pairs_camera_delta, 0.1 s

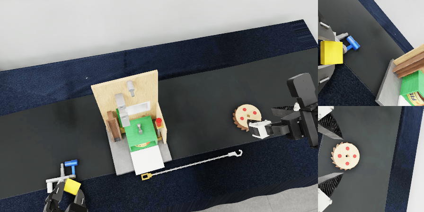R 318 35 1009, -21 -5 98, 91 -36 18, 83. L -266 249 972, -4 -50 87, 82 48 31, 44. Camera 1007, 0 -44 -90

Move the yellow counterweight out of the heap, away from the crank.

R: position x=+0 y=+0 z=+0 rotation rx=-0.1 ry=+0.0 rz=-0.1 grip=+1 | L: position x=+0 y=-2 z=-5 grip=-44
